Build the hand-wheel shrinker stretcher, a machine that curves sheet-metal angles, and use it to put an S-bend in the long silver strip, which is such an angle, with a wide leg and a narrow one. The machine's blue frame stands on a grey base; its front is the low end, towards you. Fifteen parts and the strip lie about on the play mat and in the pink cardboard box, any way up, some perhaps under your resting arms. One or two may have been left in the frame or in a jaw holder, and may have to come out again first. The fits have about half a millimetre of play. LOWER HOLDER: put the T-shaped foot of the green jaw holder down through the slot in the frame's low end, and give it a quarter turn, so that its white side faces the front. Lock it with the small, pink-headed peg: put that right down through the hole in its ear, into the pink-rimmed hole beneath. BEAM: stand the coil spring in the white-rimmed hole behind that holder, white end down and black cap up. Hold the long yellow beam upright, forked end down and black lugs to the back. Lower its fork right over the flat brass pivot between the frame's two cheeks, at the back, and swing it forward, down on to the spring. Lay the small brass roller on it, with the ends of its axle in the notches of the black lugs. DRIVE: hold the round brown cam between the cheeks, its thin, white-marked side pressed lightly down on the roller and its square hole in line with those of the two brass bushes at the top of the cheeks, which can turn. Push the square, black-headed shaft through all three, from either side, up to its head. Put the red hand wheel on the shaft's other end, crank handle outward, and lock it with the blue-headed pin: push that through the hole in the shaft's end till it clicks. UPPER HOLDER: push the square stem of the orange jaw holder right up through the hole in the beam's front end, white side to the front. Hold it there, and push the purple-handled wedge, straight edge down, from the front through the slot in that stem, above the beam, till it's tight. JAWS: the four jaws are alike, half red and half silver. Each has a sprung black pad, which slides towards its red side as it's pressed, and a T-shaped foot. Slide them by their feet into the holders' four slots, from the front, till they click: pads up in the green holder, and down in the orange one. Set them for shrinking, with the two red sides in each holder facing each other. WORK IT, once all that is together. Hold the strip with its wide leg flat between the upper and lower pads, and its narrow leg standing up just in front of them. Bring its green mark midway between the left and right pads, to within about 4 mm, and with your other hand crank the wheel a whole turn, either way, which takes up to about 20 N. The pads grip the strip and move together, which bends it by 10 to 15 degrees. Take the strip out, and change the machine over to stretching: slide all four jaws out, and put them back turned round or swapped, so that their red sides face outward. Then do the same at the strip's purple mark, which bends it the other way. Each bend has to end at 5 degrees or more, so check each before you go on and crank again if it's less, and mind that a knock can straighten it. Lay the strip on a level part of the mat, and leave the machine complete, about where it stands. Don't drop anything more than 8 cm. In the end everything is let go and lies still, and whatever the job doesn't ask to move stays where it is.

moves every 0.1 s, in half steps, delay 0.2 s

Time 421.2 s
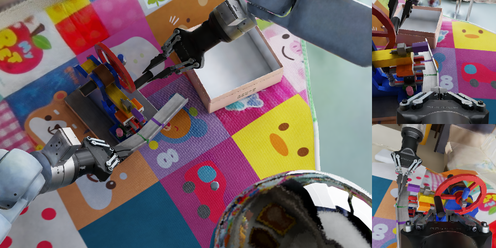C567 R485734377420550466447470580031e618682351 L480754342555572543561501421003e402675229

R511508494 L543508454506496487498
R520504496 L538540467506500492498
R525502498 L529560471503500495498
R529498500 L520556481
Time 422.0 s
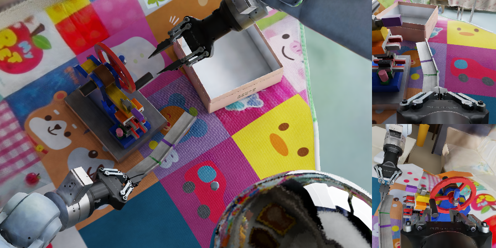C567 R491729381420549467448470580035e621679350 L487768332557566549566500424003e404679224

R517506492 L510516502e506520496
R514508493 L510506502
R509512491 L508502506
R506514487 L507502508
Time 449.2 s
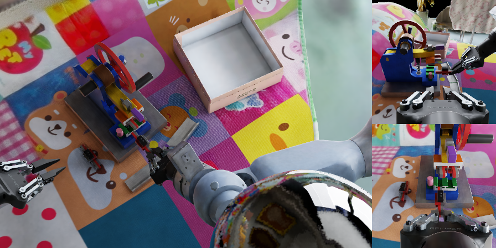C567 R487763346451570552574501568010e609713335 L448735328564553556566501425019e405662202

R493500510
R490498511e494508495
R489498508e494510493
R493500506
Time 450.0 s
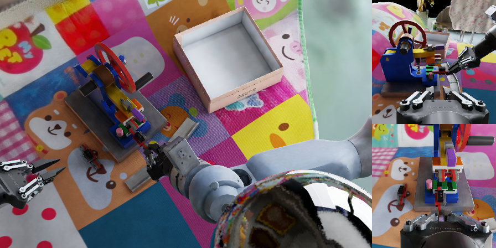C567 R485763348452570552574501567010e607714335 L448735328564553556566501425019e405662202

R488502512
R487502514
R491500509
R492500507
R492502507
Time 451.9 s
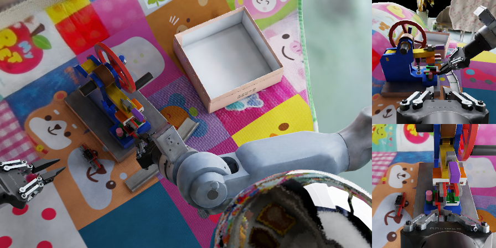C567 R479763354451570552574501567010e603714337 L448735328564553556566501425019e405662202

R491500509
R494498508
R496498509
R497498507
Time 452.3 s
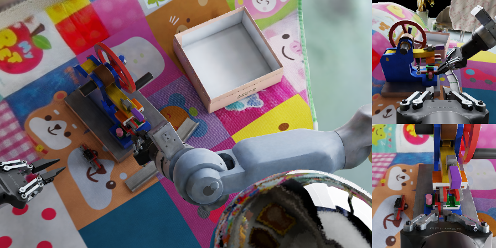C567 R478763356452570552574501567010e602714337 L448735328564553556566501425019e405662202

R497498505e496492509
R497498505e496492509
R497498505
R497498505
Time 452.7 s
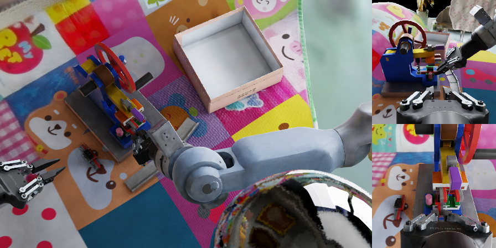C567 R478763356452571551574501568010e602713338 L448735328564553556566501425019e405662202

R497498505
R497498505
R497498505
R497498505
R497498505
R497498505
R497498505
R497498505
R498498504
R500500500
R500500500500502500514
R500500500500502500507
R500498500500500500505
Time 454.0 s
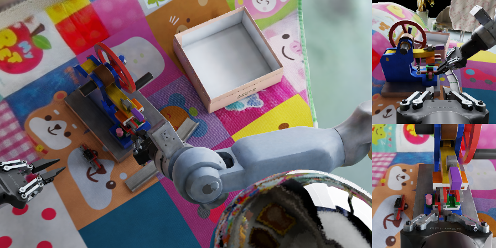C567 R478763356452571552574501568011e601713338 L448735328564553556566501425019e405662202

hold
R506492496
R511486492
R524466478
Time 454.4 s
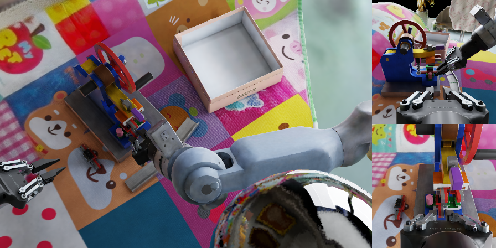C567 R478763356452571552574501567017e602713338 L448735328564553556566501425019e405662202

R532452464
R524466443501502503500
R514486427
R507500437
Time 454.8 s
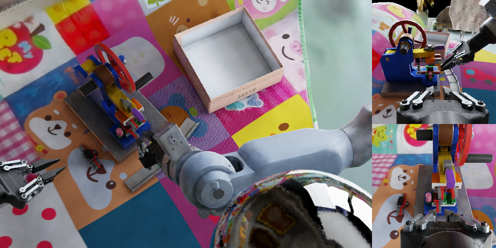C567 R483756351453570553575500566017e603713337 L448735328564553556566501425019e405662202

R483510450498500499500
R464522454
R464528454
R463534470501502498500
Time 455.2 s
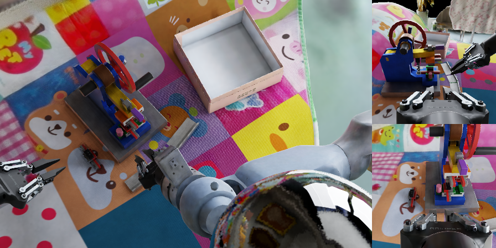C567 R481757340453570553575501566017e599718334 L448735328564553556566501425019e405662202

R457536478e454538461
R457536478e459538456
R479524488
R483520499500502500500
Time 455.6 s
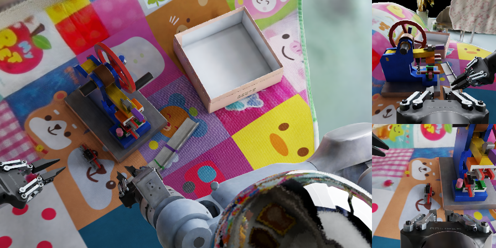C567 R471764333453570553575500566017e589724329 L448735328564553556566501425019e405662202

R480522504
R479524501
R487518500e490516478
R489514499e494516475
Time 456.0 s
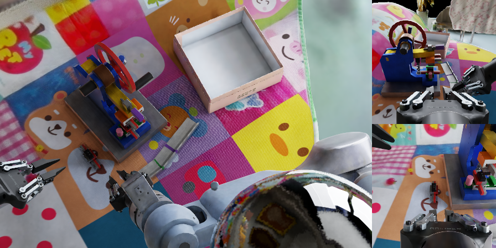C567 R467767333453570554576500565017e585727325 L448735328564553556566501425019e405662202

R492514498
R490512502
R492510503
R493508501
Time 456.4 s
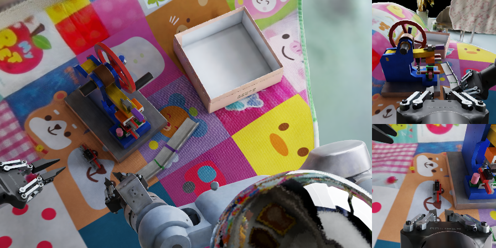C567 R465770333454571554576500565017e584729323 L448735328564553556566501425019e405662202

R491508500500502500500e492510483
R494504499e494510484
R499504497
hold
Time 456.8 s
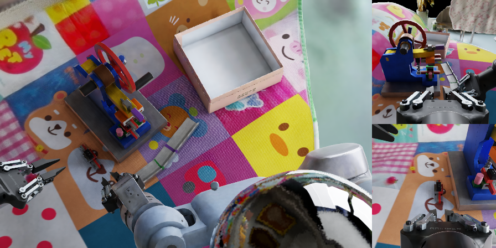C567 R464771333454571554576500565017e583729321 L448735328564553556566501425019e405662202

hold
R489504515
R478506527
R485504524
R487508518
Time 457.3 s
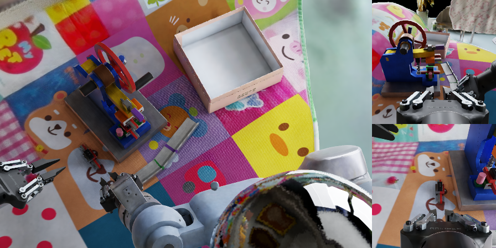C567 R462772336454571554576500565017e582730321 L448735328564553556566501425019e405662202

R484512515
R484512519
R491506514499500502500
R493506510
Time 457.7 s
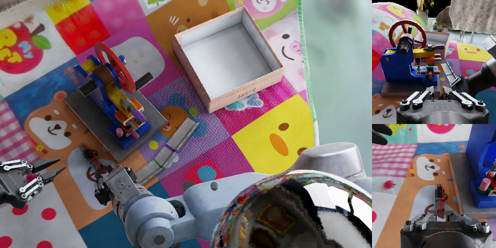C567 R459774339454570554576500565017e580729322 L448735328564553556566501425019e405662202

R496508509
R495510511
R496508509
R494506508
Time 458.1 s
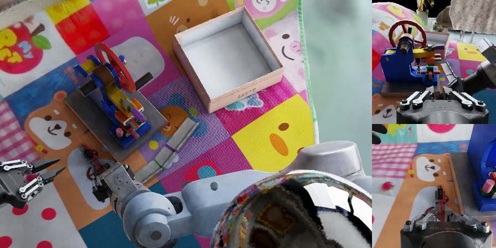C567 R458776340453571553576501565017e579729323 L448735328564553556566501425019e405662202

R494506508
R495504506
R498504504
R501504503
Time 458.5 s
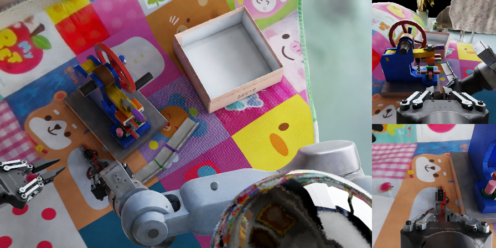C567 R456776342453570554576501565017e579729323 L448735328564553556566501425019e405662202

R502504501
R502504501499500497483
R502504501499500497483
R502504501500500500491
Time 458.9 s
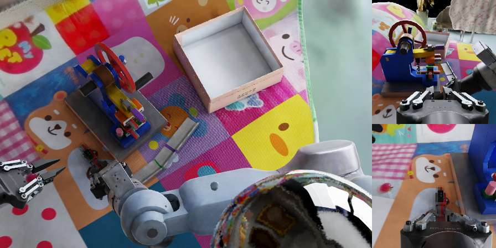C567 R456777342453570554576501565010e578728323 L448735328564553556566501425019e405662202

R502504501500500500491
R502504501500500500491
R503504499
R503504499
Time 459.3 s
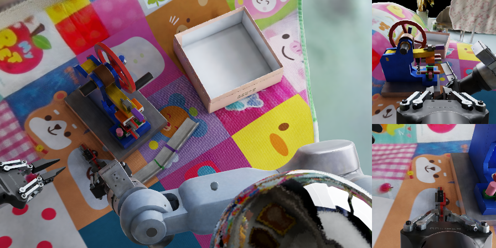C567 R456777342453570554576501565010e578728323 L448735328564553556566501425019e405662202

R503504499
R503504499
R503504499
R503502499
R502502501
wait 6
R503498499
R503492499
R502478501
R500464500
R518448491
R536440475501498503491
R552442469
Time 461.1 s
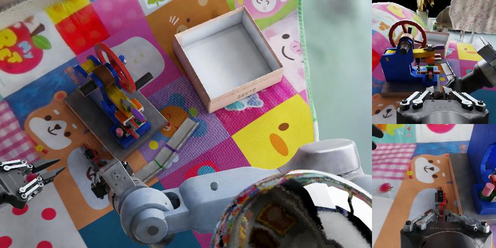C567 R459772341454571554576500565010e581728324 L448735328564553556566501425019e405662202

R558442474501496503491
R562448485e557484515
R561452493
R547460498
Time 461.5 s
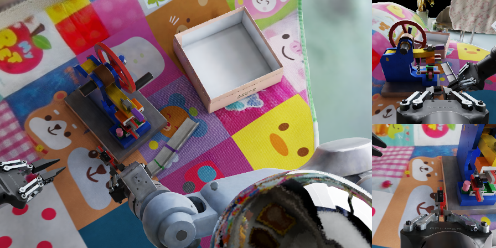C567 R471764337454571553575500566010e590727325 L448735328564553556566501425019e405662202

R550466506501496503491
R558470514
R547472513
R537480520
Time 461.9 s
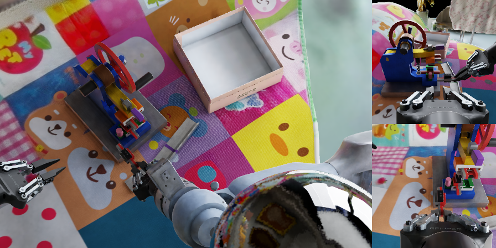C567 R484759339453571552574499567010e601723327 L448735328564553556566501425019e405662202

R537488528501496503491
R531490528
R516492523
R511498525
